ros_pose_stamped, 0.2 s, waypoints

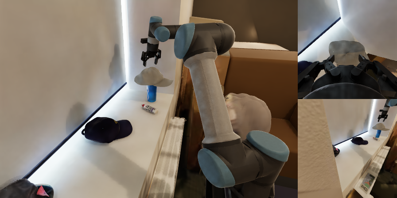R 552 -616 285, 16 -13 -98, -64 -77 0, 85. Camera 247 492 620, 24 -85 -47, -96 -27 0
pose: {position: {x: 0.5518, y: -0.6164, z: 0.2847}, orientation: {x: 0.935, y: -0.339, z: 0.098, w: 0.036}}
gripper: {position: 0.0847}

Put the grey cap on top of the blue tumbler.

pose: {position: {x: 0.5218, y: -0.5937, z: 0.3727}, orientation: {x: 0.935, y: -0.339, z: 0.098, w: 0.036}}
gripper: {position: 0.0846}
